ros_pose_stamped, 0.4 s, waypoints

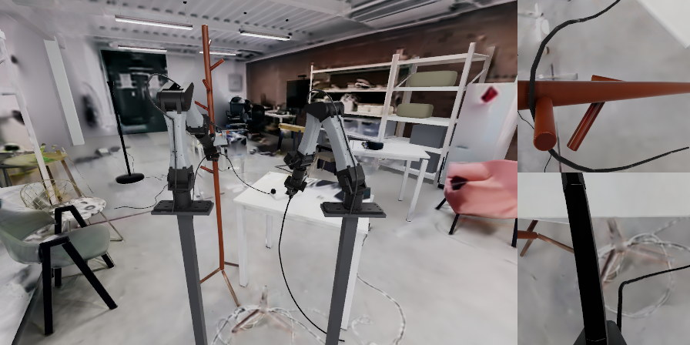R 337 -136 900, 40 11 -91, -36 -89 -26, 5. L 440 282 1098, 74 -14 -66, -67 -31 -68, 96. Camera -741 4 1407, 94 3 -34, 3 -100 0
right_pose: {position: {x: 0.3367, y: -0.1356, z: 0.9005}, orientation: {x: -0.955, y: 0.210, z: -0.188, w: 0.097}}
right_gripper: {position: 0.0053}
left_pose: {position: {x: 0.4399, y: 0.2821, z: 1.0984}, orientation: {x: -0.720, y: 0.558, z: -0.367, w: 0.189}}
left_gripper: {position: 0.0963}

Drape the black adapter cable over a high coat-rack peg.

right_pose: {position: {x: 0.3734, y: -0.1145, z: 0.9521}, orientation: {x: -0.952, y: 0.201, z: -0.139, w: 0.185}}
right_gripper: {position: 0.0000}
left_pose: {position: {x: 0.4133, y: 0.2522, z: 1.0437}, orientation: {x: -0.764, y: 0.506, z: -0.372, w: 0.146}}
left_gripper: {position: 0.0976}
